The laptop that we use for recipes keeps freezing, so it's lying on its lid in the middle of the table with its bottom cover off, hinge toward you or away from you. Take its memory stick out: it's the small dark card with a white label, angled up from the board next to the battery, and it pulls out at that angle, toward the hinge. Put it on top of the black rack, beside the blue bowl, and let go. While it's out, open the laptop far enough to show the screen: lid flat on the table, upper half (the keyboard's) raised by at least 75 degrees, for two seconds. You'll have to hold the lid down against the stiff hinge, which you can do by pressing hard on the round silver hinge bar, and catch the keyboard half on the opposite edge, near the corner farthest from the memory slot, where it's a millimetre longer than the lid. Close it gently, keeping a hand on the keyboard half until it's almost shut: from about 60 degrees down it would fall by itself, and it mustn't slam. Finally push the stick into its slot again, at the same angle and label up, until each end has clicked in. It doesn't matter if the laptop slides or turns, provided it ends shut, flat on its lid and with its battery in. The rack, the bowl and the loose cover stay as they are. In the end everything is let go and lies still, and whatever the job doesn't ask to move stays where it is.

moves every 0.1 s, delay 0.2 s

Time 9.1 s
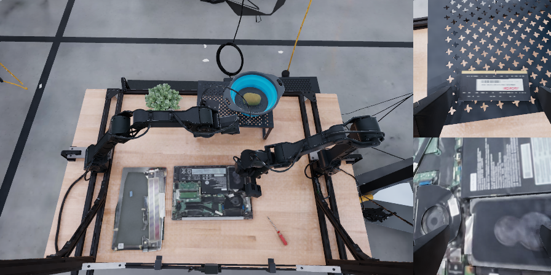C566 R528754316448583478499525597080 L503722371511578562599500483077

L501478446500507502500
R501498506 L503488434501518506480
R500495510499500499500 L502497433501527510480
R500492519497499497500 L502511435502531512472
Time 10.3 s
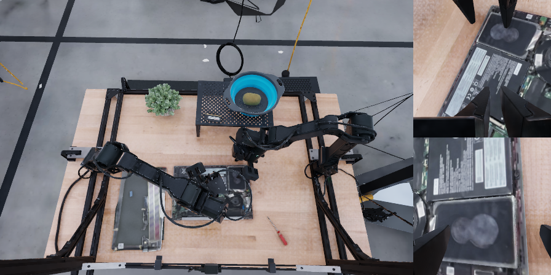C566 R527754329453584471500533594080 L504735303538582543534531411007

L501538443505525507500
L501529456502514504500
L501520469500504501500
L501509486
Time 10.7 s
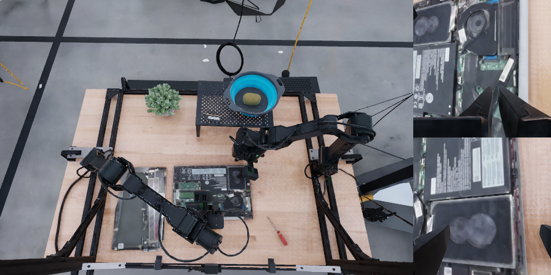C566 R528755329454584471500533594080 L504750282543584534499538407005

L500503495
hold
hold
hold
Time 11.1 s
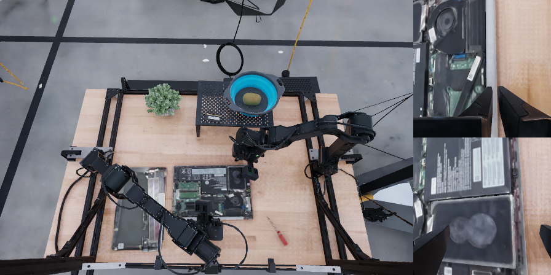C566 R528755329454584471500533594080 L504752278543584534501537407005

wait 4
R500503498 L504506503501500500500
R500504495 L507510505
R499505495 L507512506
R499505496 L504511505
R499505498 L501508503
R500504498 L501506502
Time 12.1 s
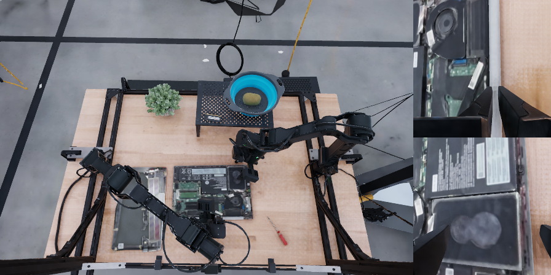C566 R528756327454584471499533595080 L506756280543583534501538407005

R500503498 L500505501
R500502498 L500506503
L497508503
R500501499 L496509504
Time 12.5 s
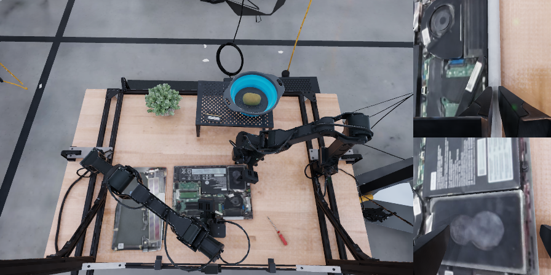C566 R528758327454584471500533595080 L506758281544583534501538407005

L494512505
R500501498 L493514506
L493515507
R500501498 L492516507502499502500
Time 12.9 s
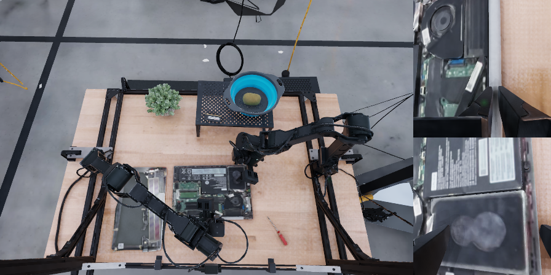C566 R528758326453584471499532595080 L506758281547582533502536407005

R501501498 L493516507502499503500
R501501497 L492517508502500503500
R500500498 L493515507502500504500
L493515507502500504500
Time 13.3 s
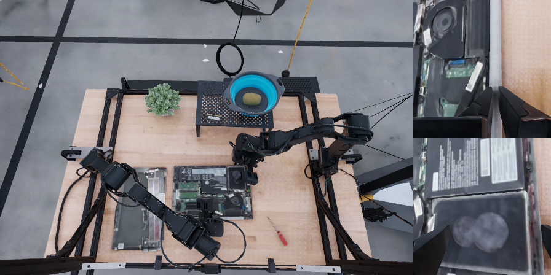C566 R527758326453584472500532595080 L506758281550581532503535407005

L494514506502499504500
L493515507502499504500
L494514506502499504500
L493514506502500505500
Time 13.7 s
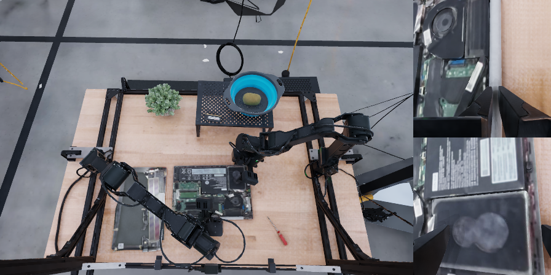C566 R527758326453584472500532595080 L506758281550580532503535406006

L494514506502500505500
L494513507502500504500
L494513506501499504500
L493515507502499504500
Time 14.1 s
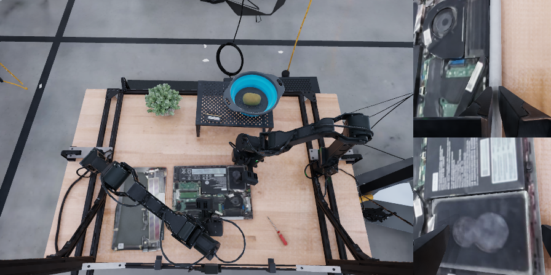C566 R527758326453584472500532595080 L506758281550580532503535406006

L493515508502499504500
L493517510502500504500
L493518511502500505500
L492518512502499505500
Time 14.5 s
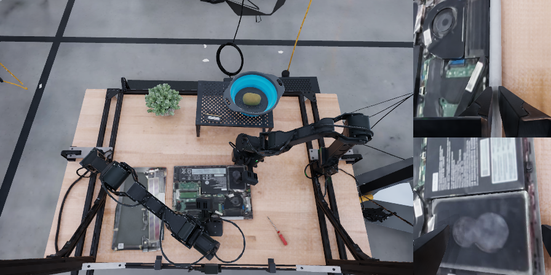C566 R527758326453584472500532595080 L506758281551580532503535406006

L493518512502499504500
L493518512502499504500
L493516511502499505500
L493514510503499505500
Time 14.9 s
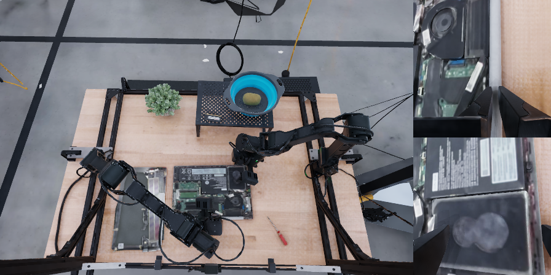C566 R527758326453584472500532595080 L506758281552580529503533405006

L493515510503499504500
L494516511503499504500
L493516511503499505500
L493516511503499505500
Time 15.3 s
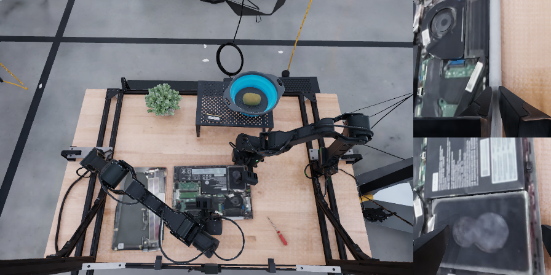C566 R527758326453584472500532595080 L506758281552580529503532405006

L494516511503499504500
L493516511503499505500
L493516511503499505500
L494516511503498504500
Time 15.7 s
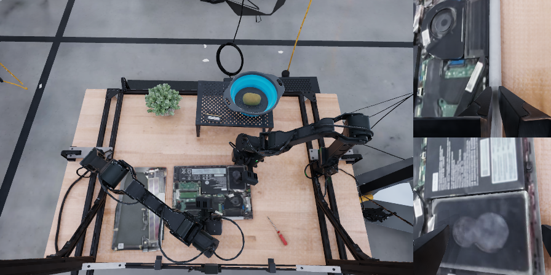C566 R527758326453584472500532595080 L506758281552580529503532405006

L493516511503498505500
L493516511503499505500
L494516512503499504500
L493516511503499505500
L493517511503499505500
L493516511503499505500
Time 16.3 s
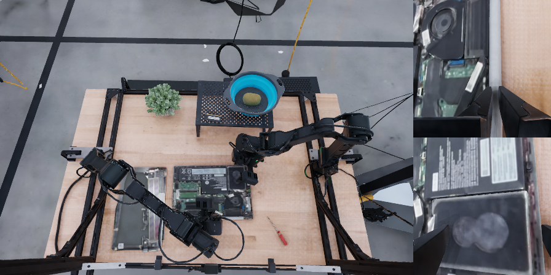C566 R527758326453584472500532595080 L506758281552580529503532405006

L493516511503498505500
L493516511502498505500
L493516511503499504500
R500499498 L493516512503499504500
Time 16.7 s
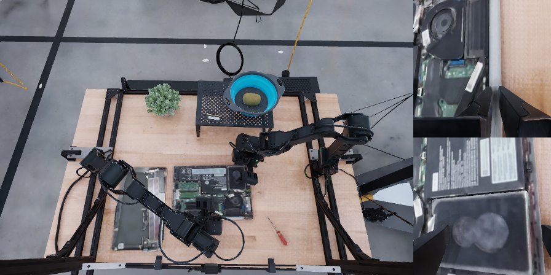C566 R527758326453584472500532595080 L506758281552581529502533405006

R500499495 L493516511503499505500
R500498493 L493517511503499505500
R500498491498500500500 L494516511503499505500
R501498492 L493517511503498505500
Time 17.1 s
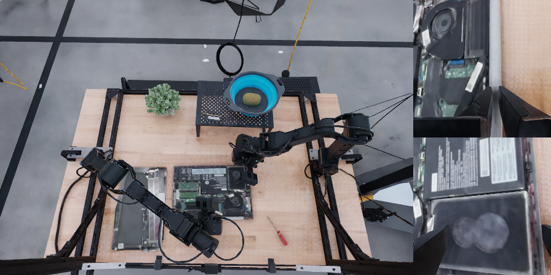C566 R527758326453584474502530595081 L506758281552580529502532405006

R501497492 L493516511503498505500
R500496491 L493516511503499505500
R499496490 L494516512503499505500
R498495492498499501500 L493516512503498505500
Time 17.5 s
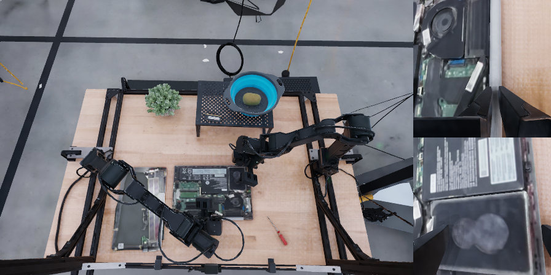C566 R528758325454585475504530595081 L506758281552581529502532405006

R499496492 L494515512503498504500
R498496493498498501500 L494516512503498504500
R498496494498498502500 L493516512503499505500
R498496494498498502500 L493516513503499505500
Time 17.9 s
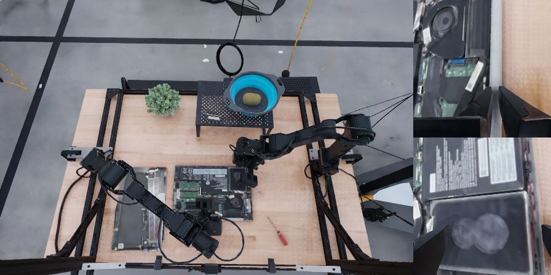C566 R528758325454585475505530595081 L506758280552581529502532405006

R498497495498498502500 L494516513503498505500
R498497495498498501500 L494516512503498504500
R498496494498498501500 L494516512503498504500
R497496494499498502500 L493517512503499505500
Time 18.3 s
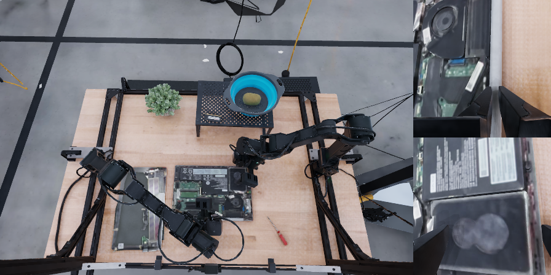C566 R528758325454585474505531595081 L506758280552581528502532405006

R497496494499498502500 L494515512503498505500
R499497494499498501500 L494516512503498505500
R498496495498498501500 L494516513503498504500
R497496494498497502500 L494516512503499504500
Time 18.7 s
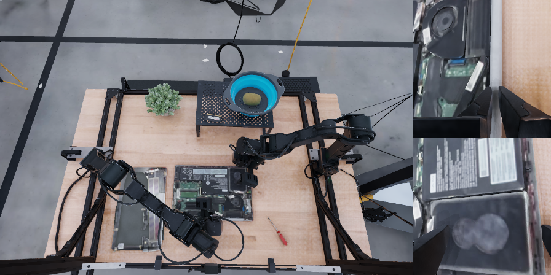C566 R528758324454585475505531595081 L506758280552581528502532405006

R497496495498498502500 L494516512503499505500
R498497495 L493516513503498505500
R498496495 L494516512503498505500
R498496494499498502500 L494517512503498505500
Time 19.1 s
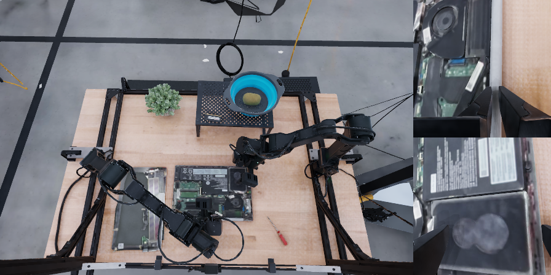C566 R528758324454585474505532595081 L506758280552581528502532405006

R498496494 L494515512503498504500
R498497494 L493516513503499504500
R498497495 L494516513503499505500
R498497494 L493516512504499505500
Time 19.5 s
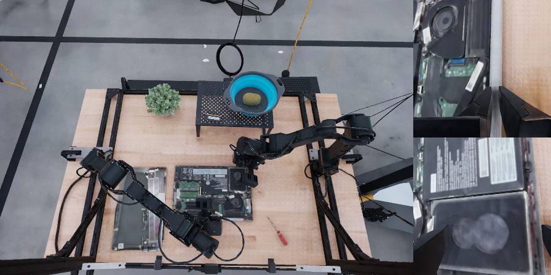C566 R528758324454585475505531595081 L506758280552581528502532405006

R498496494499498501500 L494516512503498505500
R498496495 L494516513503498504500
R498497494498497501500 L494516512503498504500
R497496495498498502500 L493516513503499505500
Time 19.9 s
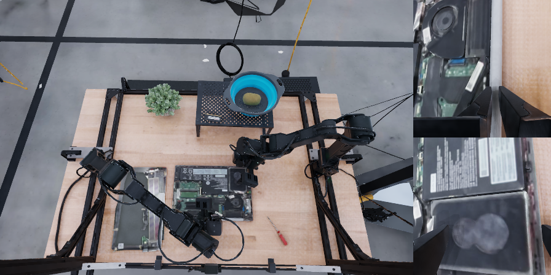C566 R528758324454585475505531595081 L506758280552581528502532405006

R497496495 L494516513503498505500
R498497495 L494516512503498505500
R498496494499498502500 L494515512503498504500
R497496494499498502500 L494516513504499504500
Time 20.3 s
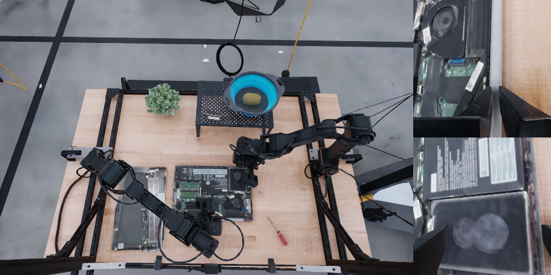C566 R528758324454585474505532595081 L506758280552581528502532405006

R497497494 L494517513503498505500
R498496495 L494516512503498505500
R498496495 L494515512503498504500
R497496495498498501500 L494516512503499504500
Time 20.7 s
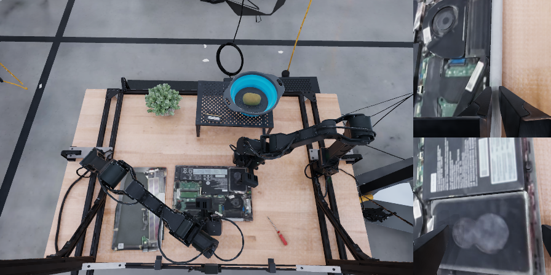C566 R528758324454585475505531595081 L506758280552581528502532405006

R498497495498498501500 L494516512503499505500
R497496495499498502500 L493516512503499505500
R498497495 L494516512503498504500
R498497495 L494516513503498505500
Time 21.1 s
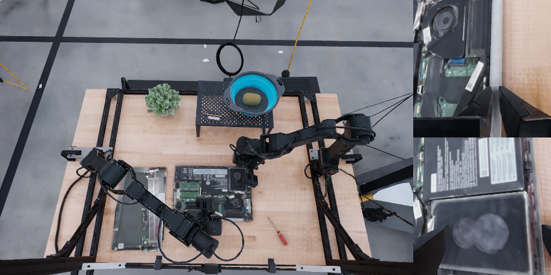C566 R528758324454585474505532595081 L506758280552581528502532405007

R497496495 L494515513503498505500
R498497495 L494516513504498505500
R498496495 L494516512503498504500
R498496495 L494516512503498504500
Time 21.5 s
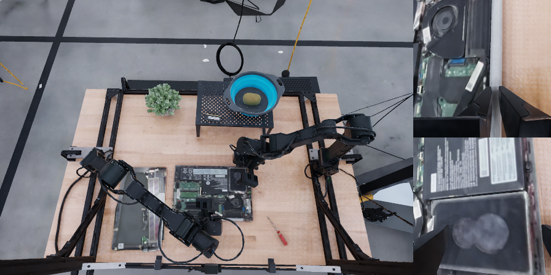C566 R528758324454585474505531595081 L506758280552581528502532405007

R498497495 L494516513503499504500
R497497495 L493516512503499505500
R498497495 L494516512503498505500
R497495495498498501500 L494515512503498504500
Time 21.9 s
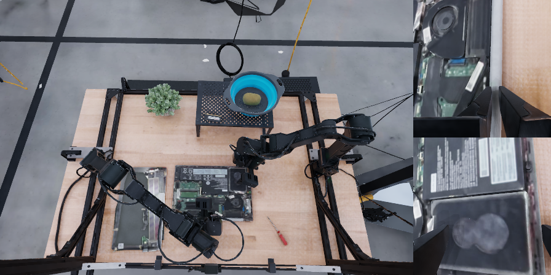C566 R528758324454585474505531595081 L506758280552581528502532405007

R496493495497498501500 L494516512503498504500
R495491495497498502500 L493517513504499505500
R495492494498498502500 L494516513504499505500
R495491494499498502500 L494515512503499505500
